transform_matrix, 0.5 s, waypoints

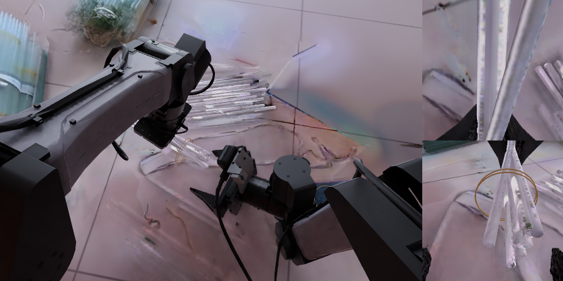R 299 -18 39, 47 83 -31, 86 -50 -5, 93. L 384 80 57, 12 22 -97, 85 -52 -1, 14. Camera 122 -7 581, 42 -3 -91, -3 -100 2
right matrix: 0.192 0.864 0.465 0.299 0.244 -0.501 0.830 -0.018 0.950 -0.046 -0.307 0.039; gripper: 0.093
left matrix: 0.504 0.855 0.123 0.384 0.826 -0.519 0.220 0.080 0.252 -0.009 -0.968 0.057; gripper: 0.014

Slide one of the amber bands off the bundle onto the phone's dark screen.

right matrix: 0.154 0.843 0.515 0.333 0.223 -0.537 0.814 0.012 0.963 -0.011 -0.270 0.049; gripper: 0.094
left matrix: 0.497 0.859 0.126 0.384 0.829 -0.513 0.222 0.081 0.255 -0.006 -0.967 0.057; gripper: 0.012
